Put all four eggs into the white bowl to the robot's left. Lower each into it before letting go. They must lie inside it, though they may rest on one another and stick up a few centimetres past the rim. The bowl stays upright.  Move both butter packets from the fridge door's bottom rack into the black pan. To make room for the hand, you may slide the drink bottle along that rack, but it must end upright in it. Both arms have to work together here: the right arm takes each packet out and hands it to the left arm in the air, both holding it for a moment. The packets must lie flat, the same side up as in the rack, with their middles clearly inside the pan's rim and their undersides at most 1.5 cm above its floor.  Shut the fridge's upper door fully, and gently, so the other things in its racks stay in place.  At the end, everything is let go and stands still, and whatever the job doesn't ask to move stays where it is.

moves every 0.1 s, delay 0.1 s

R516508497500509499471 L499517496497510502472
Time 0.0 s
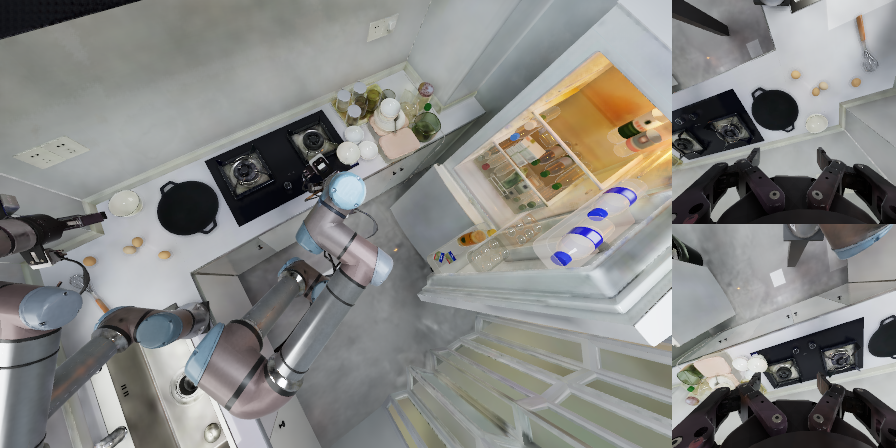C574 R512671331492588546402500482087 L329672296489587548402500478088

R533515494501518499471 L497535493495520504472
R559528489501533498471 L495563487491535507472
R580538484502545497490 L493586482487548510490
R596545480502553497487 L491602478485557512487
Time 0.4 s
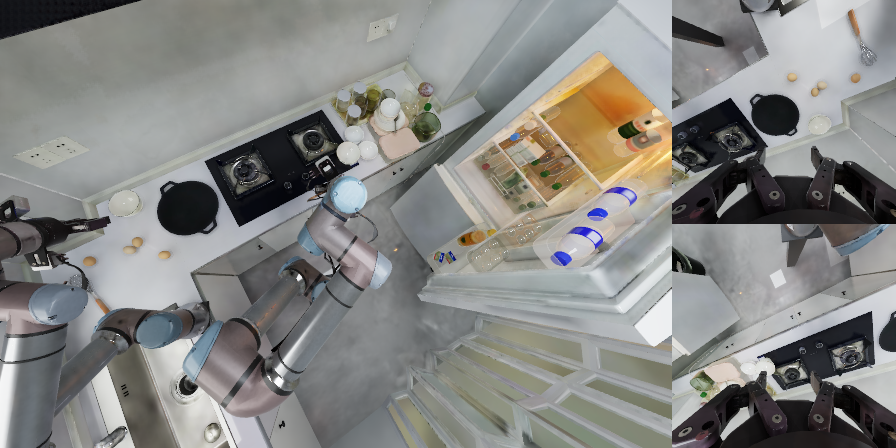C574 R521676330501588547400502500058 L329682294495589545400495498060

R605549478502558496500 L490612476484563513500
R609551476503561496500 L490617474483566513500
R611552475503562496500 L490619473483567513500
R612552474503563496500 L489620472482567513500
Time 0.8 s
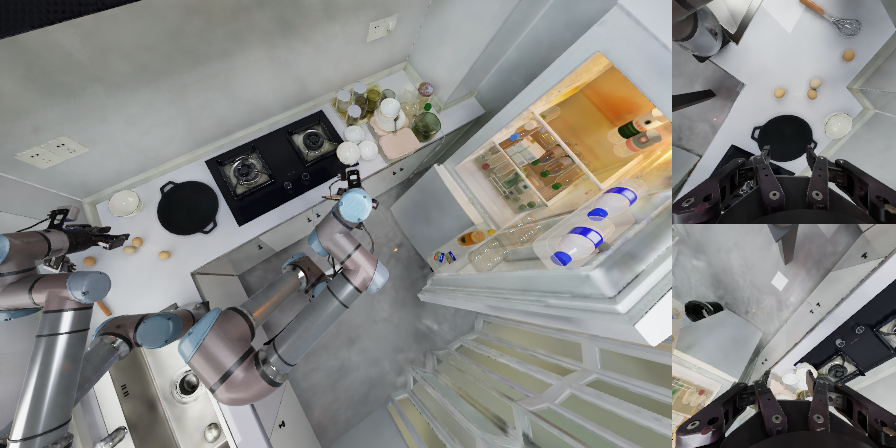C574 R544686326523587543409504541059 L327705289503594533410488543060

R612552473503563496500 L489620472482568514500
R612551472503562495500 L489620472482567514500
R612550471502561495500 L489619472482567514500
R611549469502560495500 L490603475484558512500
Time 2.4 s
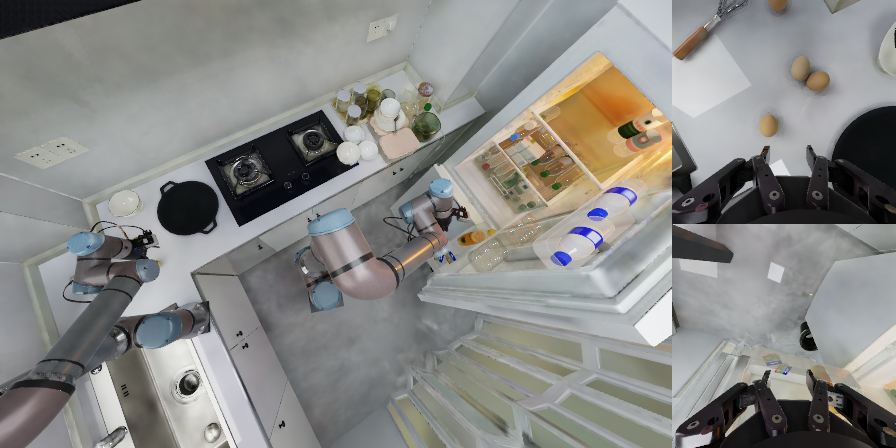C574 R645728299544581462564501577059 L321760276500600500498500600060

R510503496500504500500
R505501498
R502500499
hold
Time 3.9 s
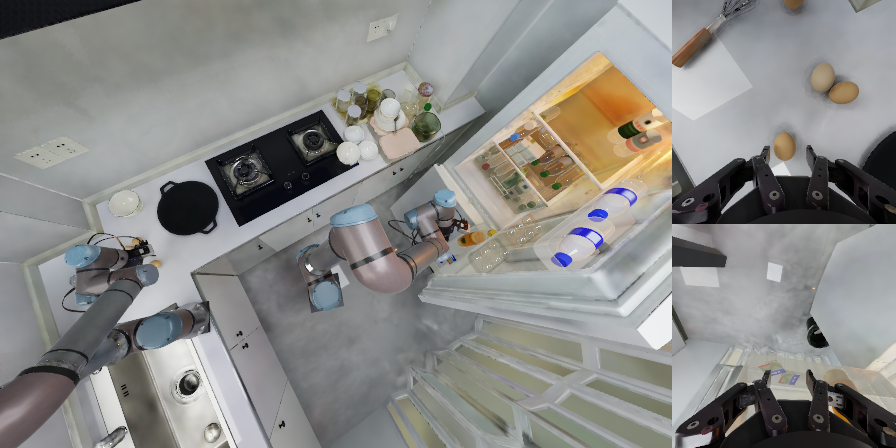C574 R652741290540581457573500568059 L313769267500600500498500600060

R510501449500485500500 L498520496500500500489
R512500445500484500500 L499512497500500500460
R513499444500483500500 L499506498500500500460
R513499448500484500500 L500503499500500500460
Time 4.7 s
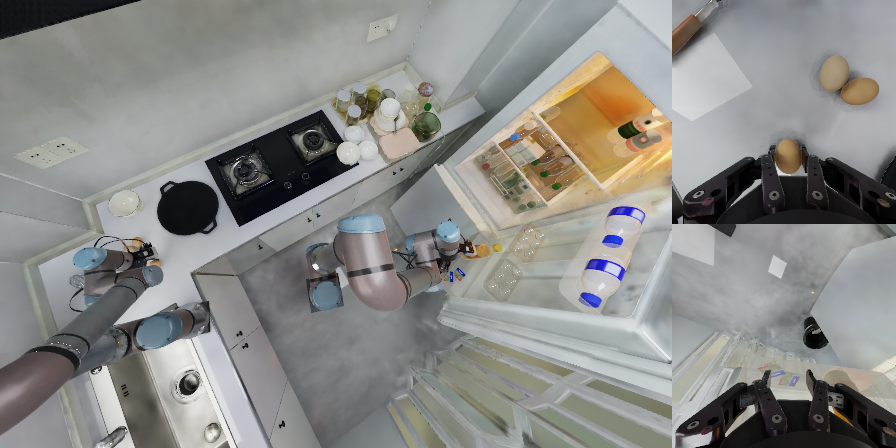C574 R658741266549581468554500584059 L313774266500600500498500600042

R517457484495497493495 L486437534500503500490
R535465480492498492495 L477444559500505500490
R552474474490498491490 L469454579500507500490
R555498470500501502500 L463466594500508500490
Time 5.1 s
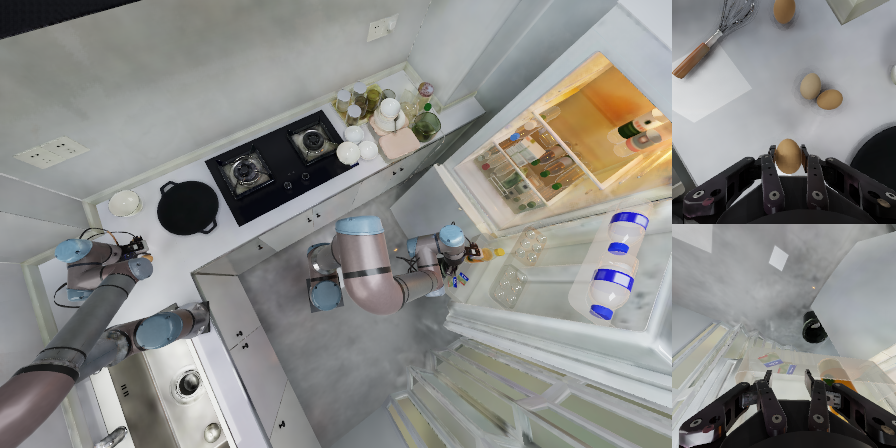C574 R664733262555577466552501586054 L309760275500600500501500600042

R552520467510504513500 L459474603500509500490
R541536470516509518500 L457480608500509500490
R531547474518513519505 L456483611500510500490
R522548480515517515505 L456487611500508500490
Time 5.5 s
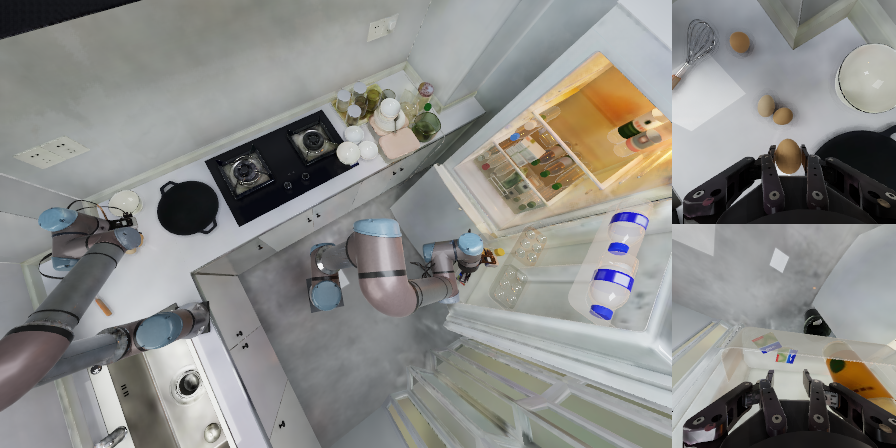C574 R675737255548582468554501584049 L300754297500600500508500600042

R517547485511519512505 L456490611500507500490
R511535490506515508505 L461494596500505500490
R507523494503511505500 L467498582500503500490
R504513497502506503500 L477500556
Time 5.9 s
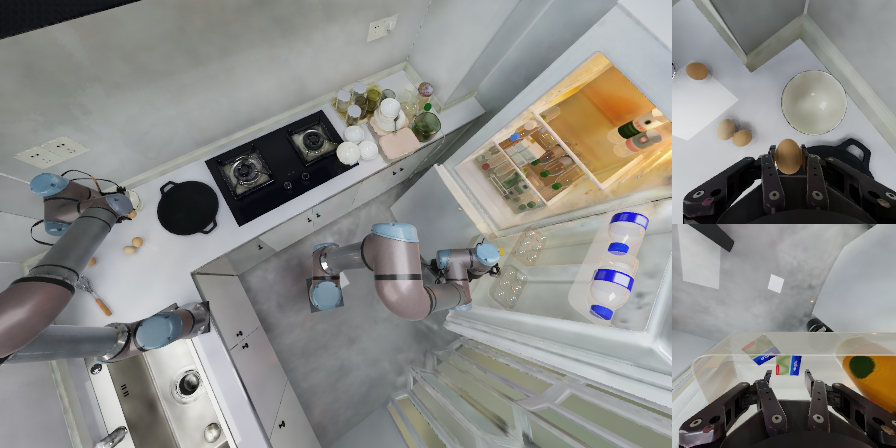C574 R680748251533590472566499575054 L289751326500600500514500599042

R502506498501503501500 L485501535
R501503499 L492501518
L495500508
L498500503
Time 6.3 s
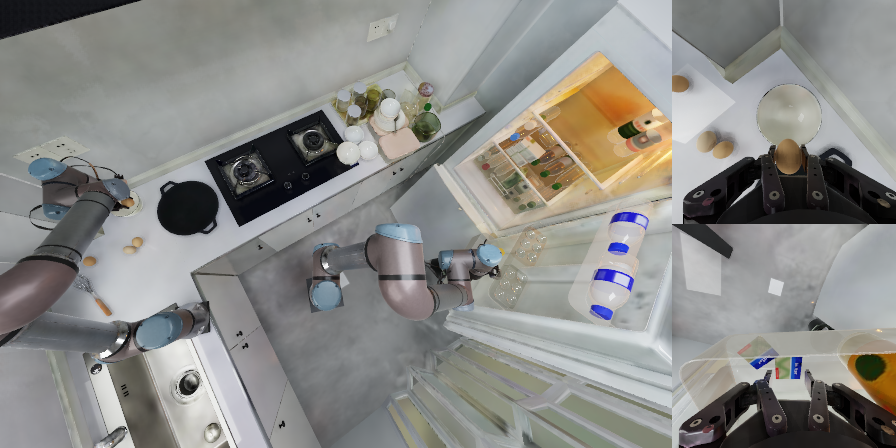C574 R680750251532591472568499573054 L285751335500600500515500599042

hold
L500500498
L501500497
L501500496
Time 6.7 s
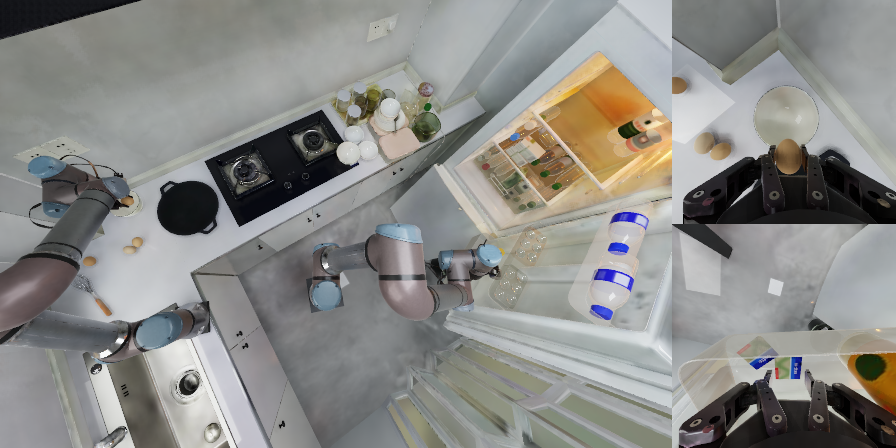C574 R680750251532590472568499573054 L285751335500600500515500599042

L501500496
L501500496
L501499498
hold
hold
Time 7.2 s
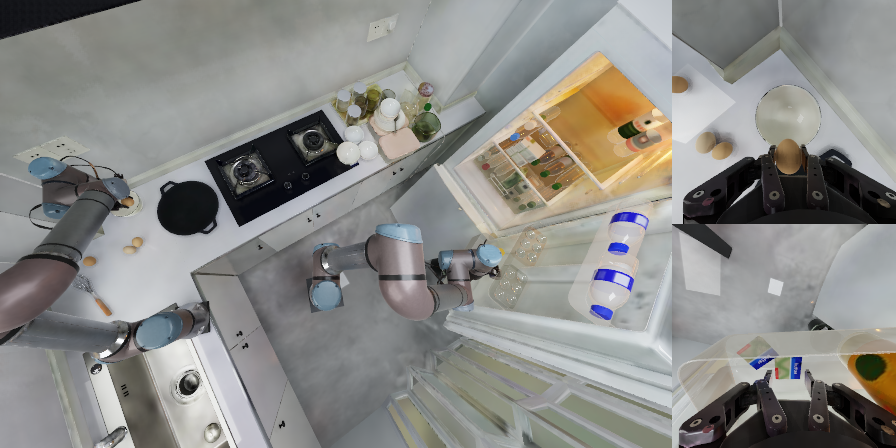C574 R680750251532590472568499573054 L285752334500600499515501599042

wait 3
R502507498499500500500 L483506504
R504515496498499500500 L466511507
R504514496 L455523509
R503511497 L449533509
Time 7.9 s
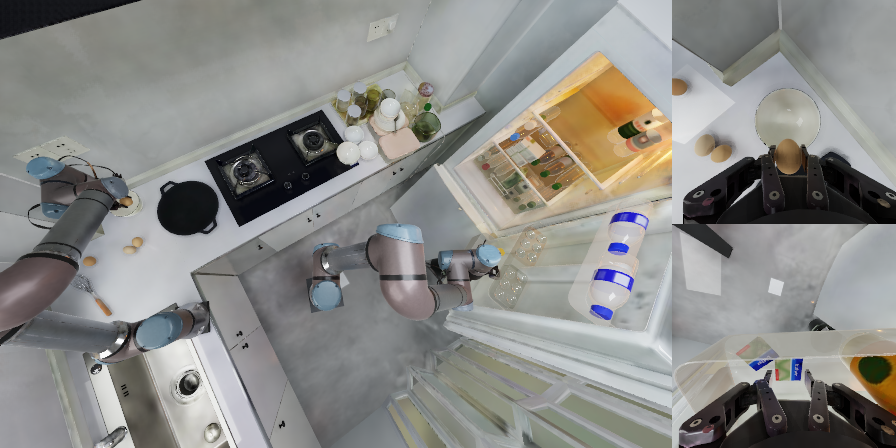C574 R681752250532590471568500574054 L281753335500600500515500599042

R502507498499500500460 L460543507
R501504499500500500460 L472549505
R501502499500500500460 L484551502
L492550501
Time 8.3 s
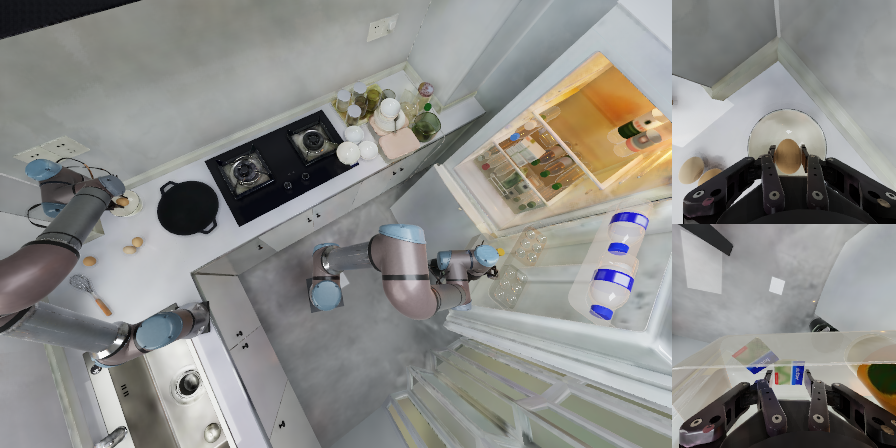C574 R681753250532590470568501574044 L272763337500600500515500599042

R497489502500498499460 L496538499
R494477505499497499460 L499526498
R489461509496493494460 L499516498500500499514
R486449513492489490490 L500509498500500499509
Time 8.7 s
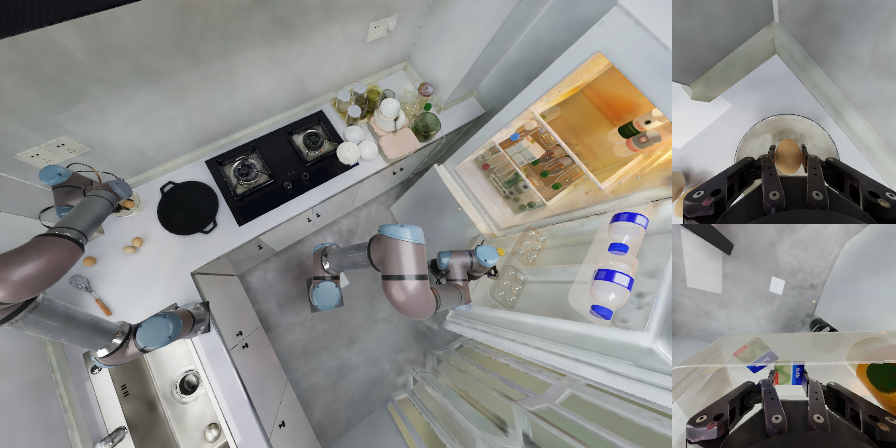C574 R680751250533590470566500575044 L271771337500600500515500599042

R483440517484488481490 L500489498500500500509
R482435519478489474490 L500470499500500500509
R469436527480490476490 L500448499
R456439534483490481490 L499429500
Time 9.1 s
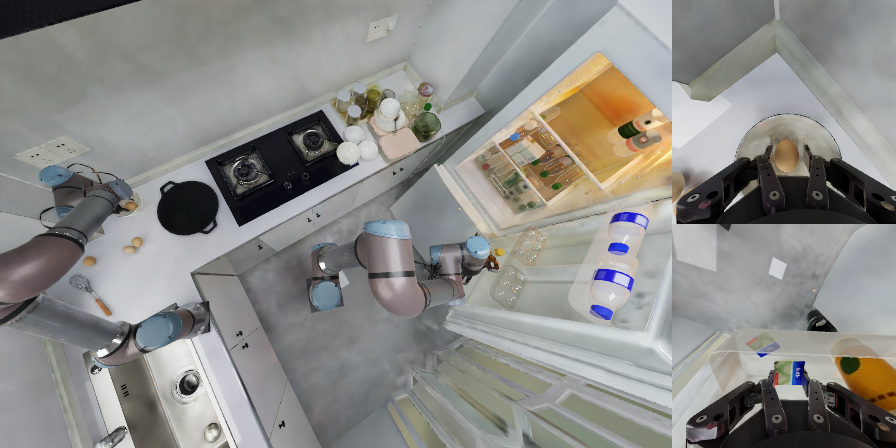C574 R677739254546581465560501580044 L271769337500600500515500599051

R436450542494490493490 L521423496499500498538
R421461548503490504490 L542422493498499497538
R403472548509491512490 L573430488497498495538
R390481546511491517490 L597438485497497493537
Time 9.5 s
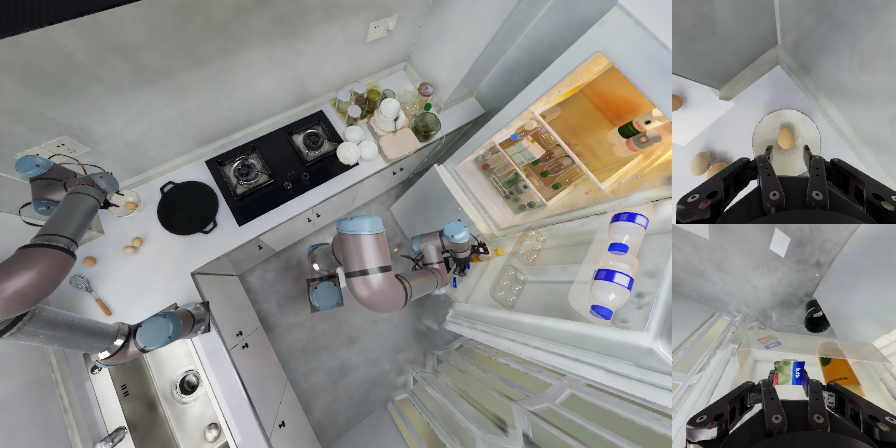C574 R661725265556575464552502585044 L277749337501600499514500599066

R379488542510492520490 L614445482497497492523
R372492538509492520490 L624450479496497491508
R367495535508492521490 L628452478496497491500
R365496533507492520490 L630454478496497491500
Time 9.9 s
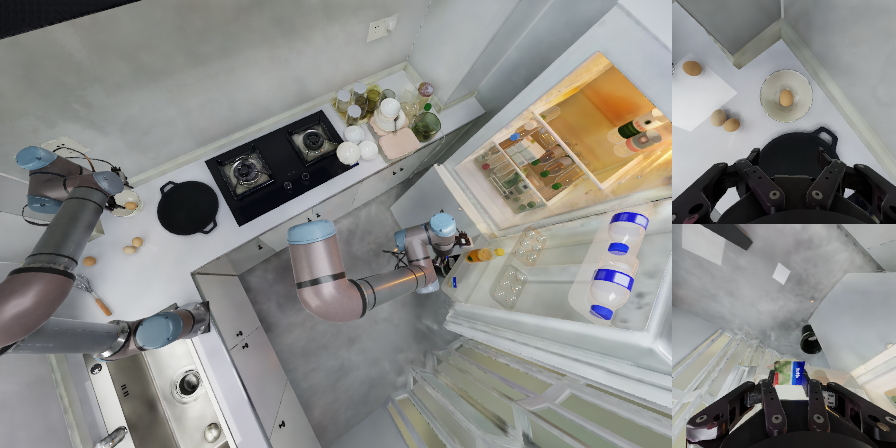C574 R636722273546584473546503589044 L300737334507600498512501599088

R364496532507492520490 L631454477496496491500
R363496532506492520490 L632455477496496491500
R363496531506492521490 L632454477495496490500
R363496531506492521490 L632454477495496490500
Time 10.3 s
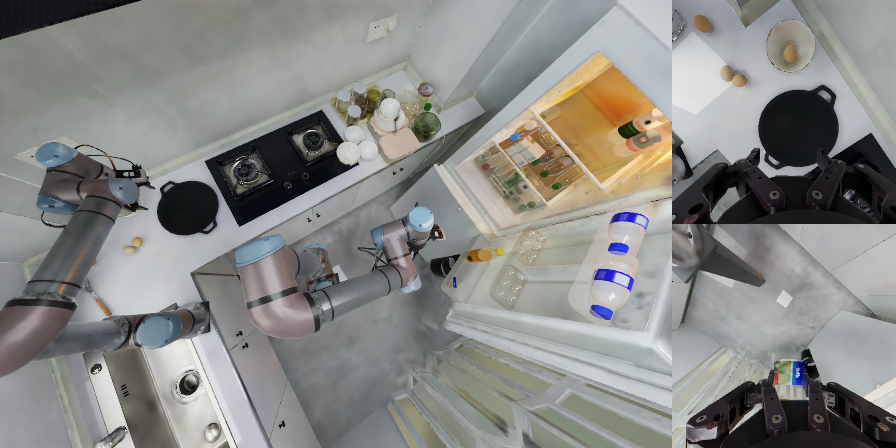C574 R599721282531593482539505592044 L336724329516599495509504600088

R363496531506492521490 L632454477495497490500
R363496530506492521490 L631454477495497491500
R363496530506493520490 L631454477495497491500
R363495530506493520490 L631454478496496491500
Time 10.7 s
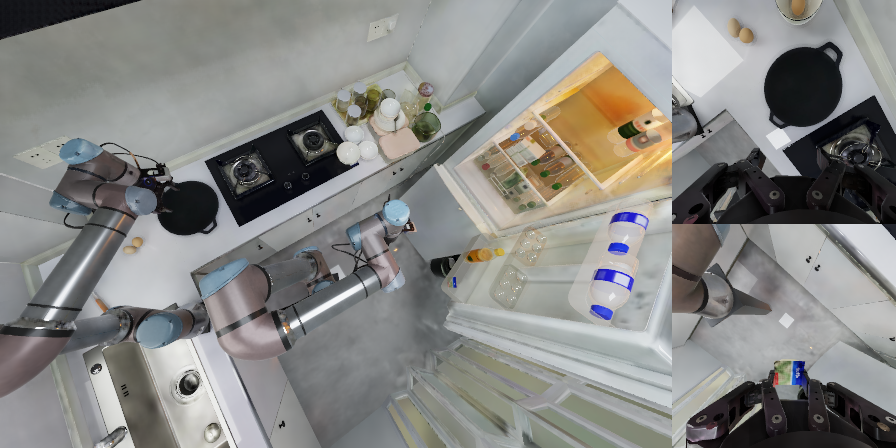C574 R566720290515598488531507595044 L368713324524597492506507600088

R363495530507493520490 L632453478496496491500
R363493530507492520490 L632453478496496491500
R363493529507492520490 L632455478496496491500
R363493529506492520490 L632458479496497491500
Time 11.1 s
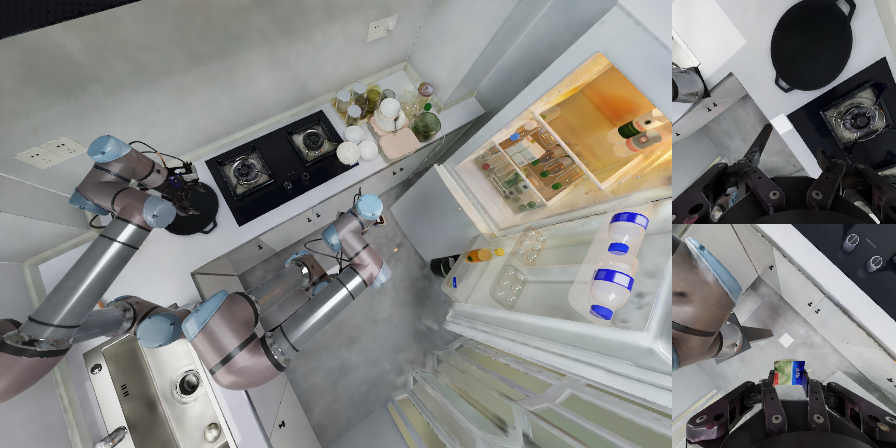C574 R537720297501600493525506597044 L396703321531595490504509600088

R364493529506492521490 L628474483496497492500
R364493529506492521490 L624490487497498493500
R364493529506492521490 L603508492497498495500
R363493529506492521490 L584521496498499497500
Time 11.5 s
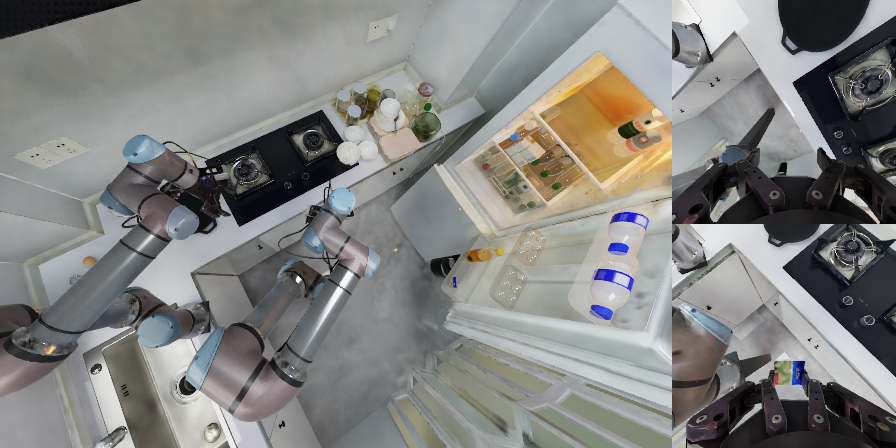C574 R500719305482598498517505599044 L430696317538592488502512599088

R366493529506492520490 L556520498
R368493528506492520490 L534516499
R387494524505493517490 L518511499
R405494519504495514490 L509507499
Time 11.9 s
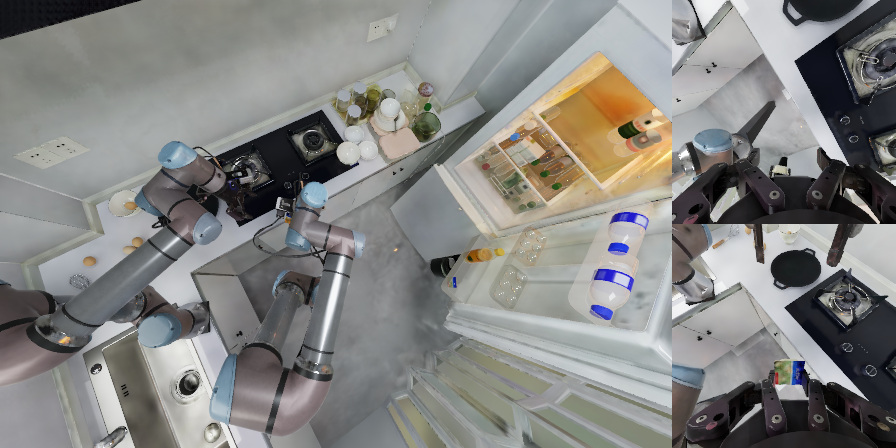C574 R473718311467595501510502599044 L443700317539591488502513599088

R435495513503496510490 L504504499
R459496508502498506490
R478497504501499503490 L497500500
R489498503 L496499500
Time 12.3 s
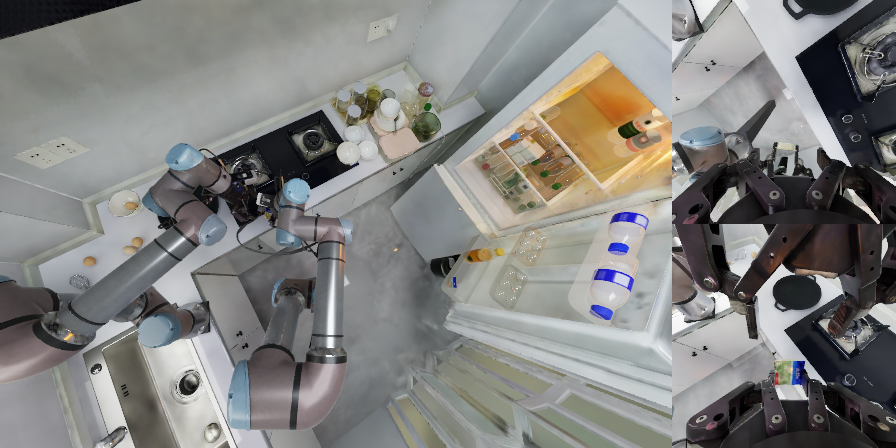C574 R455717314459591502507501600044 L445702316539591487502513599088

R495498502 L496499500
R497498502 L496498500
R498498501 L496498501
R499498501 L496498501
